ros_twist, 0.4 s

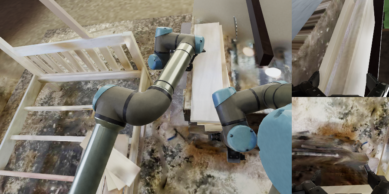R 332 -173 5, 38 -6 -92, 20 98 2, 87. L 779 -187 50, 33 -81 -50, 17 -46 87, 87. Camera 13 11 861, 58 13 -80, -10 -97 -23

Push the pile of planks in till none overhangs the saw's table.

right_twist: {linear: {x: 0.000, y: -0.002, z: 0.000}, angular: {x: -0.01, y: 0.04, z: 0.04}}
right_gripper: {position: 0.088}
left_twist: {linear: {x: -0.003, y: -0.008, z: 0.000}, angular: {x: 0.00, y: 0.00, z: 0.00}}
left_gripper: {position: 0.088}
